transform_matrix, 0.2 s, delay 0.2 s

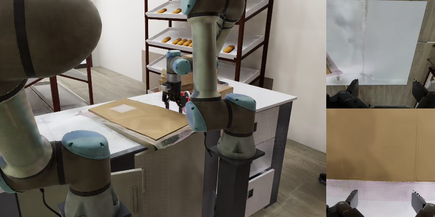R 462 -344 22, 0 0 -100, 98 20 0, 87. L 375 368 415, 47 2 -88, 1 100 2, 87. Camera -663 529 550, 77 -55 -34, -58 -81 0
right matrix: -0.203 0.979 -0.004 0.462 0.979 0.203 -0.001 -0.344 -0.001 -0.004 -1.000 0.022; gripper: 0.087
left matrix: -0.881 0.006 0.472 0.375 0.015 1.000 0.015 0.368 -0.472 0.021 -0.881 0.415; gripper: 0.087

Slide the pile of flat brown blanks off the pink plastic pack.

right matrix: -0.204 0.979 -0.005 0.458 0.979 0.204 -0.002 -0.324 0.000 -0.006 -1.000 0.009
